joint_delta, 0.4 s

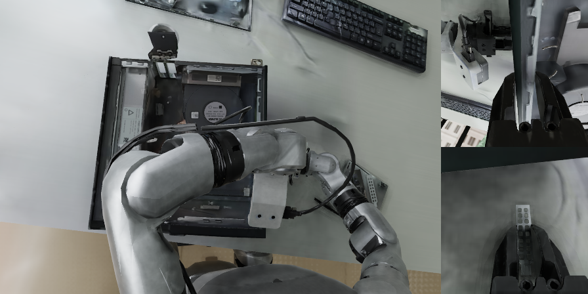R joints -28 -40 54 42 43 -29 52, 283 -90 8, 28 88 -39, 95 -30 1, 13. L joints -111 32 -94 -3 -8 -14 -60, 244 -53 154, 13 -27 -95, 10 96 -26, 19. Camera 152 200 700, 19 -31 -93, -6 -95 30

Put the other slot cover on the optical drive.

R501498501496498502497493 L500500500500500500500481
